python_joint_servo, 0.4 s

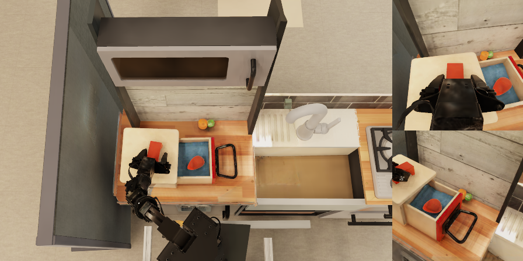R joints 54 -1 56 -83 44 131, 234 130 132, 77 -14 -62, -17 -99 1, 45. Camera 1 -1 1062, 31 3 -95, 2 -100 -2
arm.servo_j([0.946, -0.023, 0.973, -1.442, 0.763, 2.295])
arm.gripper.move(0.045)

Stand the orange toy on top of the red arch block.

arm.servo_j([0.769, -0.150, 0.834, -1.032, 0.659, 1.754])
arm.gripper.move(0.039)
